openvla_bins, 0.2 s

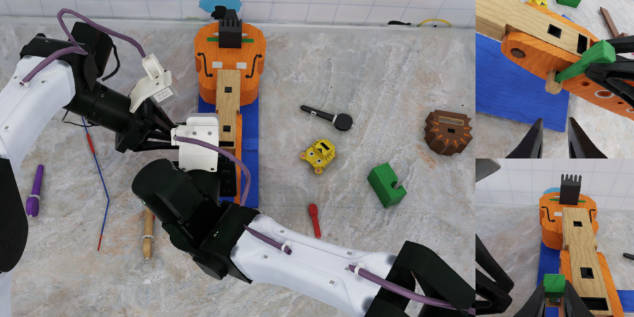R -50 -28 790, 4 -68 74, 100 0 -5, 13. L -99 -30 822, 80 38 47, 16 62 -77, 18. Camera 841, 2 -47 -88

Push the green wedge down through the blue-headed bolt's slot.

126 128 130 130 127 129 0 128 128 128 128 128 128 48
